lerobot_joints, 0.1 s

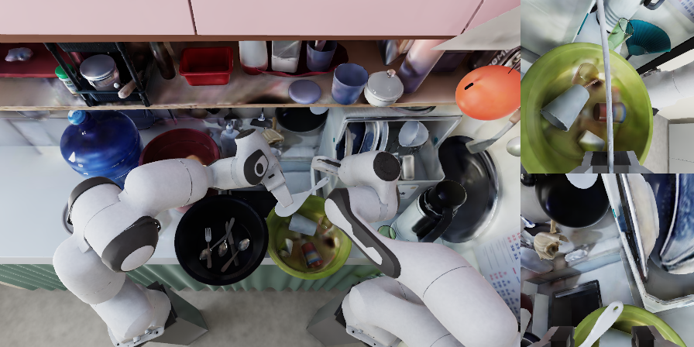R joints -39 -47 8 -163 12 146 70, 367 -256 387, 46 18 -87, -18 -94 -29, 39. L joints 17 10 -8 -120 -46 126 95, 328 -100 275, -38 -47 -80, -82 -23 53, 3. Camera -135 -12 1233, 51 0 -86, 0 -100 0
{"right_j1.pos": -38.9, "right_j2.pos": -46.7, "right_j3.pos": 7.5, "right_j4.pos": -162.6, "right_j5.pos": 11.9, "right_j6.pos": 145.5, "right_j7.pos": 70.0, "right_grip.pos": 50, "left_j1.pos": 17.1, "left_j2.pos": 9.6, "left_j3.pos": -8.1, "left_j4.pos": -120.1, "left_j5.pos": -45.7, "left_j6.pos": 125.7, "left_j7.pos": 94.7, "left_grip.pos": 4}

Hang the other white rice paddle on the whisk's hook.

{"right_j1.pos": -37.6, "right_j2.pos": -40.2, "right_j3.pos": 14.1, "right_j4.pos": -161.3, "right_j5.pos": 16.5, "right_j6.pos": 155.1, "right_j7.pos": 80.3, "right_grip.pos": 49, "left_j1.pos": 19.2, "left_j2.pos": 5.7, "left_j3.pos": -7.4, "left_j4.pos": -124.8, "left_j5.pos": -53.5, "left_j6.pos": 125.2, "left_j7.pos": 95.4, "left_grip.pos": 1}
